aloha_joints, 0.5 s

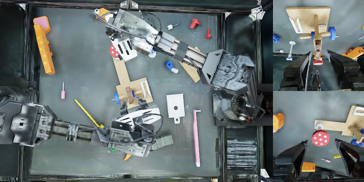R joints -23 39 -46 0 95 134, 206 31 166, 2 1 -100, -91 -41 -2, 63. L joints -11 36 -33 26 99 61, 10 -14 152, 49 14 -86, -31 95 -2, 35. Camera 10 10 846, 5 -6 -100, 1 -100 6
[-0.189, 0.630, -0.568, 0.462, 1.731, 1.067, 0.56, -0.408, 0.676, -0.804, -0.005, 1.664, 2.330, 0.99]

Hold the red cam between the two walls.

[-0.180, 0.575, -0.524, 0.444, 1.708, 1.055, 0.57, -0.411, 0.668, -0.792, -0.004, 1.660, 2.328, 0.91]
